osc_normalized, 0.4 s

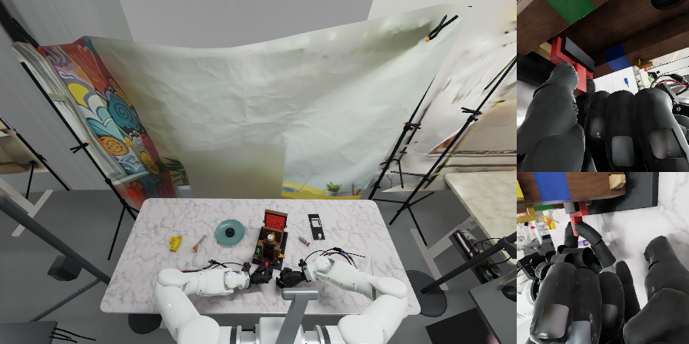R 349 -68 48, 26 27 -93, 37 -91 -16, 32, tips 15 -133 209, 29 -160 196, 12 -122 113, 25 -126 115, 25 -115 98. L 402 9 62, 85 -21 -48, -24 -97 -1, 13, tips -7 155 187, 2 164 189, -9 130 109, -4 127 98, 8 126 85. Camera -88 66 1320, 69 -1 -73, -1 -100 1

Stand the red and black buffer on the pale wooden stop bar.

[0.000, 0.000, 0.000, 0.000, 0.000, 0.000, 0.32, 0.000, 0.000, 0.000, 0.000, 0.000, 0.000, 0.000, 0.000, 0.000, 0.000, 0.000, 0.000, 0.000, 0.000, 0.000, 0.061, -0.014, -0.008, 0.006, -0.013, -0.016, 1.00, 0.000, 0.000, 0.000, 0.000, 0.000, 0.000, 0.000, 0.000, 0.000, 0.000, 0.000, 0.000, 0.000, 0.000, 0.000]
